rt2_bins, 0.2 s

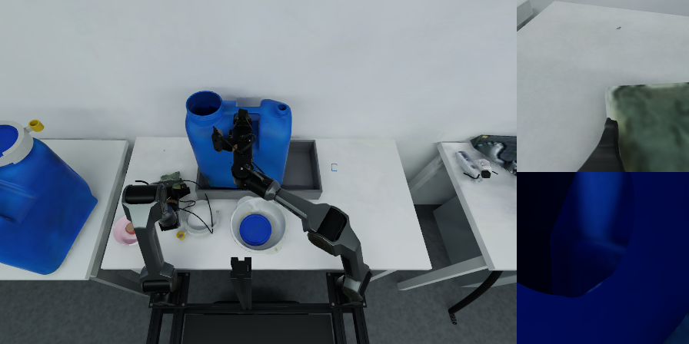R 454 56 366, 100 2 -2, 2 0 100, 16. L 394 357 12, 89 23 -40, 25 -97 0, 73. Camera -129 21 996, 51 -2 -86, 0 -100 2

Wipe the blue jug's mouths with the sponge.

0 128 128 128 117 128 128 226 126 127 140 128 128 128 96
